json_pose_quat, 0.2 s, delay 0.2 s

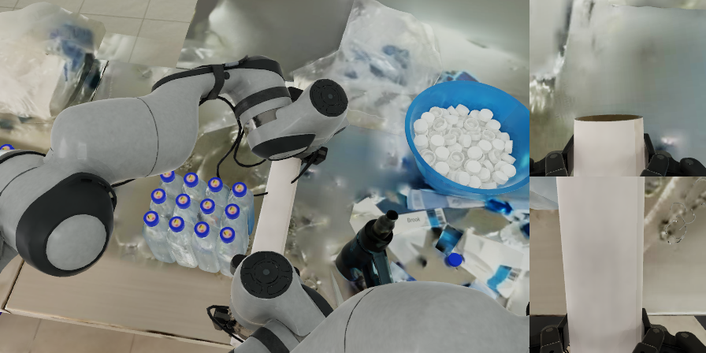R 237 -11 37, -3 8 -100, -9 -99 -8, 67. L 648 -42 38, 25 18 -95, -11 -97 -21, 67. Camera 55 -62 985, 49 6 -87, 12 -99 0
{"right": {"position": [0.237, -0.011, 0.037], "rotation": [0.040, -0.998, 0.043, 0.017], "gripper": 0.067}, "left": {"position": [0.648, -0.042, 0.038], "rotation": [0.098, -0.985, 0.066, -0.122], "gripper": 0.067}}

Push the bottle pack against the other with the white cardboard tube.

{"right": {"position": [0.233, -0.010, 0.044], "rotation": [0.049, -0.998, 0.048, 0.008], "gripper": 0.027}, "left": {"position": [0.645, -0.048, 0.040], "rotation": [0.089, -0.986, 0.059, -0.127], "gripper": 0.027}}
